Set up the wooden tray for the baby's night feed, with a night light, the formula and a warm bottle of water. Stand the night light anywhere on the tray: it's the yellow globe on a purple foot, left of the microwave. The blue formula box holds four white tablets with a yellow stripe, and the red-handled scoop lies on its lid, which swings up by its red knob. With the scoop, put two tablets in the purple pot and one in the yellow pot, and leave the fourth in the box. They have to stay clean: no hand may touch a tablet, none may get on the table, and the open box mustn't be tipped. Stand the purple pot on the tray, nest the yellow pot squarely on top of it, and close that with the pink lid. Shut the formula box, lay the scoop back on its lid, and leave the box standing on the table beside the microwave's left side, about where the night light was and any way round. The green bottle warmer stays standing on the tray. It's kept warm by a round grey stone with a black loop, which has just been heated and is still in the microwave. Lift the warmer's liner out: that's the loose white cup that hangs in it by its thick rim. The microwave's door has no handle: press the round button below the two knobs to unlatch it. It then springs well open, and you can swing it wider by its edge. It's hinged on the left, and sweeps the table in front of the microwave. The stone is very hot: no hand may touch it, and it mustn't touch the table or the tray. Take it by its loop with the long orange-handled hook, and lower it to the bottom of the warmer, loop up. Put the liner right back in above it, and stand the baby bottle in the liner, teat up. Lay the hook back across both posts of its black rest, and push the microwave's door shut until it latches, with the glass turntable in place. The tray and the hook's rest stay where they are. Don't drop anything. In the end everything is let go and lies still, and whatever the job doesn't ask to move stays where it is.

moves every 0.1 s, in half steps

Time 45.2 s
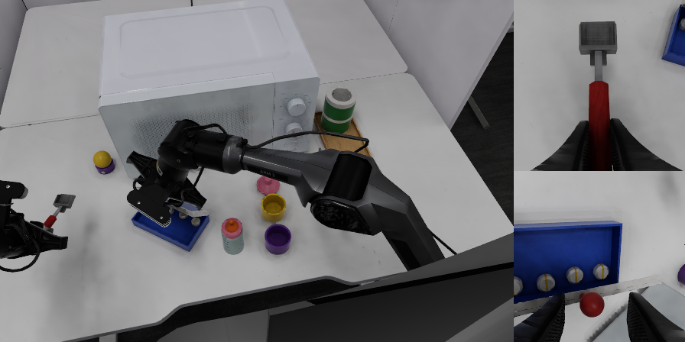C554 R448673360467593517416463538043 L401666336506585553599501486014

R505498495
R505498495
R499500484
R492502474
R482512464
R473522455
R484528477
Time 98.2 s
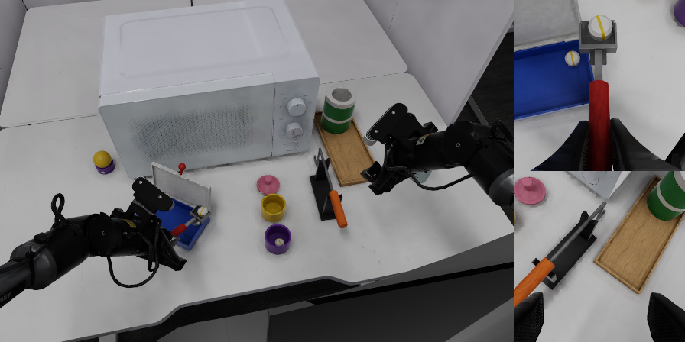C554 R556653367471583548566481573072 L460674337533586539576501435014

L589494491501532496490
L582494494501530496490
L586492497503528496490
L586492495503528496490
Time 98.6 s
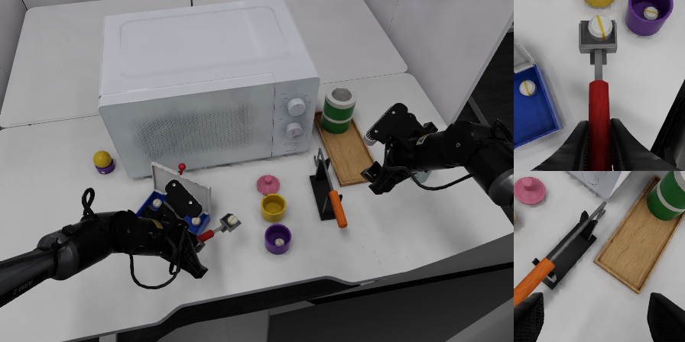C554 R556653367471583548566481573072 L474674335540586532563500422014

L584492496503528496490
L557490500503518496490
L544504502501512496490
L536514502500508498490
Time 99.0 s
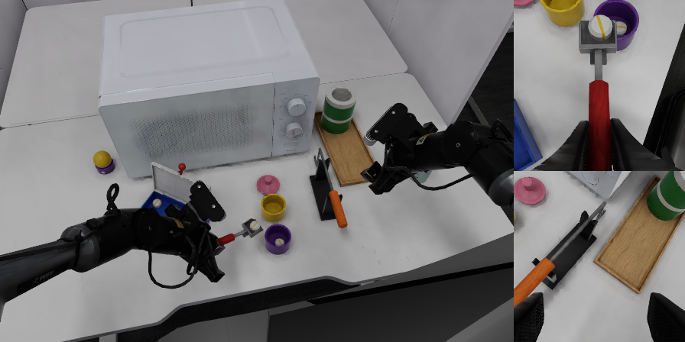C554 R556653367471583548566481573072 L482675334543586528554500416014

L536518504500508498490
L533514506500508498490
L527508507
L521506508
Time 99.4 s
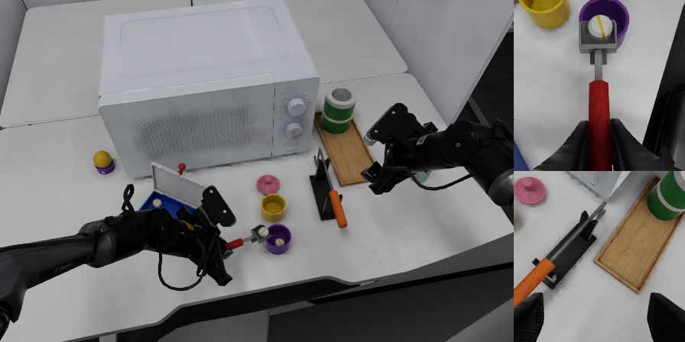C554 R556653367471583548566481573072 L486678334544586526551500414014

L515506507
L513508506500500498490
L513512506
L511514504500500500490
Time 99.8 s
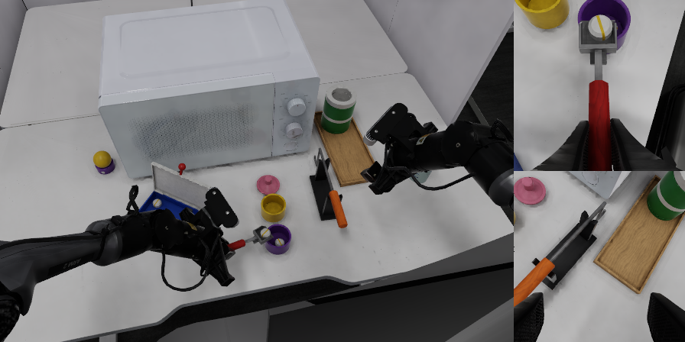C554 R556653367471583548566481573072 L487681334544586525550500414014

L511508504
L510502502
L508500501
L508498501
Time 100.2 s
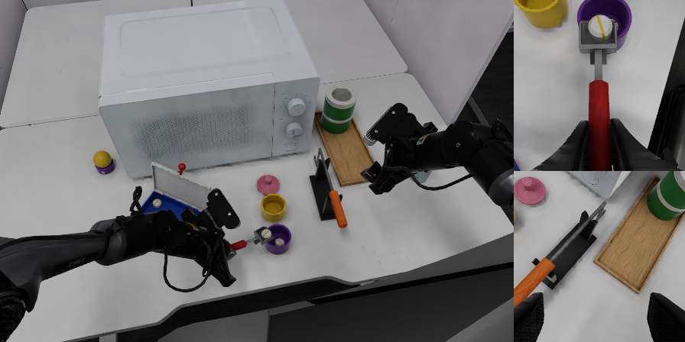C554 R556653367471583548566481573072 L487682335543586526550500414014

L506498501
L506498501
L506498501
L506498501
L506498501
L506498501
